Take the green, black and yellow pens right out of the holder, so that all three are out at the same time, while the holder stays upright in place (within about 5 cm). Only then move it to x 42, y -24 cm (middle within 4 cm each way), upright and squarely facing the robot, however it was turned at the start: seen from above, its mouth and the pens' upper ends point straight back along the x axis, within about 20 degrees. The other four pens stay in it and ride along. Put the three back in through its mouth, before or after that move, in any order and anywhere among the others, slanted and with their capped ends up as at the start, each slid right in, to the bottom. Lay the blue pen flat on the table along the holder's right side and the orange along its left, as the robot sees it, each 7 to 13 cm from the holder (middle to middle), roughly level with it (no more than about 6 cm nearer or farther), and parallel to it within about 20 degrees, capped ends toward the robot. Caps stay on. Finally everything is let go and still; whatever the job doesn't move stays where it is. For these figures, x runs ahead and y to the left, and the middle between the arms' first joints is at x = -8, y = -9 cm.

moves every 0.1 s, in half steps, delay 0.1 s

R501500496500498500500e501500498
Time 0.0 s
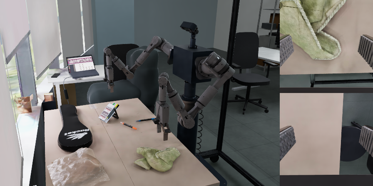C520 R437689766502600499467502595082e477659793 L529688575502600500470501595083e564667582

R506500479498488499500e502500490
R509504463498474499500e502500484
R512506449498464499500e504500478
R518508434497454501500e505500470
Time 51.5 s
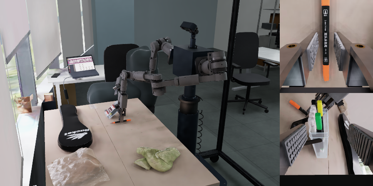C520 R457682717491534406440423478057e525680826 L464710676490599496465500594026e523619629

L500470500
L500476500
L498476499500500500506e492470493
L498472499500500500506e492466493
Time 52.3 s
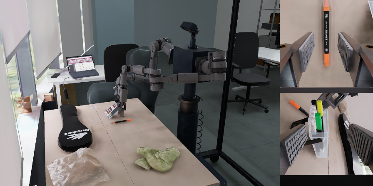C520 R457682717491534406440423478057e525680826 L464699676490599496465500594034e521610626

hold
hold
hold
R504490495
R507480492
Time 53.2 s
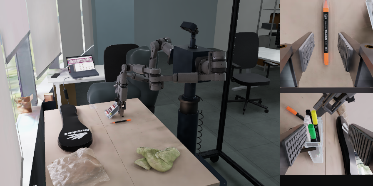C520 R459677715491533406440423478057e524680825 L464698676490599497465500594034e521610626

R509490480
R513486477
R507490486
R506496483
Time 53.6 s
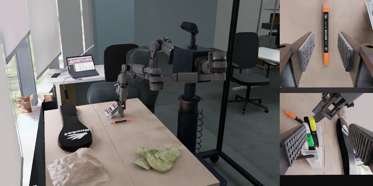C520 R461675712491534406440423478057e523681823 L464698676490599497465500594034e521610626

R507500475
R508500479
R498504489
R488510493
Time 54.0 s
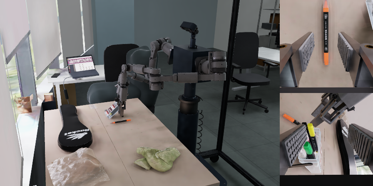C520 R462675708491534406440423478057e523681820 L464698676490599497465500594034e521610626

R487512495
R489510496
R494506498
hold
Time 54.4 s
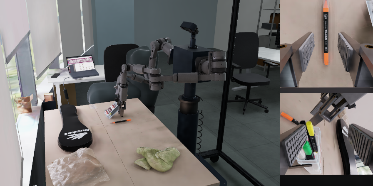C520 R460677707491533406440423478057e522681820 L464698676490599497465500594034e521610626

R504492508
R508484514
R505488510
R500490513
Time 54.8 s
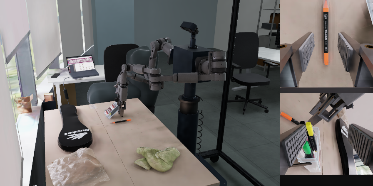C520 R460675708491533406440423478057e522681821 L464698676490599497465500594034e521610626

R495484519
R492482523
R492482521e490496505
R496488516e494498500
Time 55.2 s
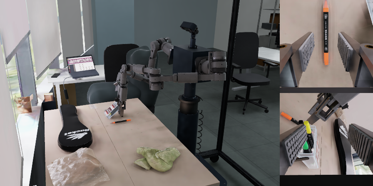C520 R459672712491534406440423478057e521680823 L464698676490599497465500594034e521610626

R497494508
hold
hold
hold
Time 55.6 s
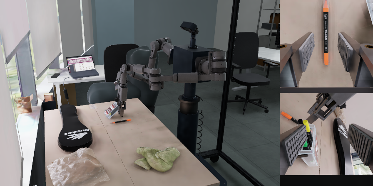C520 R459671713491534406440423478057e520680823 L464698676490599497465500594034e521610626

hold
hold
hold
hold
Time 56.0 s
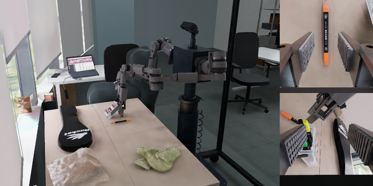C520 R459671713491534406440423478057e520680823 L464698676490599497465500594034e521610626

hold
hold
hold
hold
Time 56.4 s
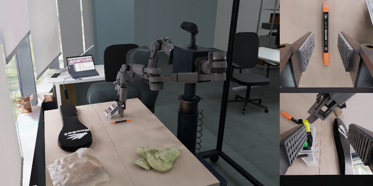C520 R459671713491534406440423478057e520680823 L464698676490599497465500594034e521610626

hold
hold
hold
hold
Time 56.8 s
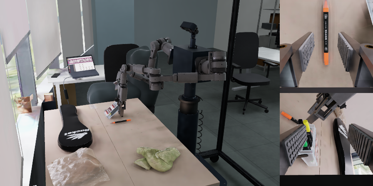C520 R459671713491534406440423478057e520680823 L464698676490599497465500594034e521610626

done
